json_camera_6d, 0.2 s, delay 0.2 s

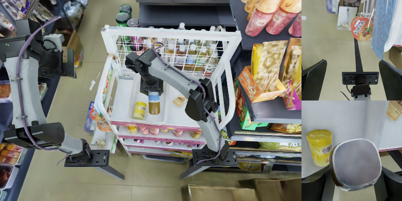R 16 -37 854, 20 25 95, 98 2 -21, 56. L -357 -104 709, 2 0 100, 100 1 -2, 87. Camera 898, -2 -48 -88
{"right": {"position": [0.016, -0.037, 0.854], "rotation": [0.068, -0.968, 0.240, 0.978, 0.017, -0.207], "gripper": 0.056}, "left": {"position": [-0.357, -0.104, 0.709], "rotation": [0.008, -1.000, 0.001, 1.000, 0.008, -0.015], "gripper": 0.087}}

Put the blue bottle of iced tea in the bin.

{"right": {"position": [0.011, -0.018, 0.897], "rotation": [0.084, -0.940, 0.330, 0.984, 0.026, -0.176], "gripper": 0.015}, "left": {"position": [-0.357, -0.104, 0.709], "rotation": [0.008, -1.000, 0.001, 1.000, 0.008, -0.015], "gripper": 0.087}}
